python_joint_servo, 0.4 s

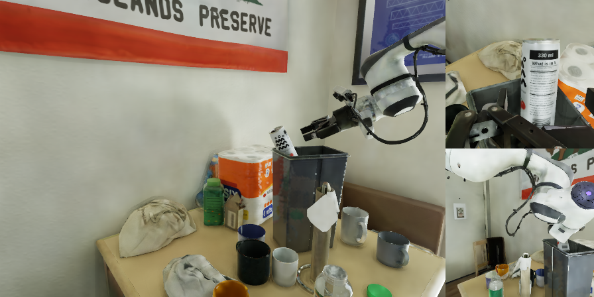R joints -15 23 -12 -94 80 122 64, 763 -166 410, 72 55 -42, 65 -75 11, 88. Camera 260 569 538, 77 -60 -20, -61 -79 0
arm.servo_j([-0.262, 0.405, -0.202, -1.638, 1.404, 2.130, 1.122])
arm.gripper.move(0.088)

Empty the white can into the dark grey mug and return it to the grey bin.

arm.servo_j([-0.256, 0.500, -0.175, -1.560, 1.426, 2.147, 1.106])
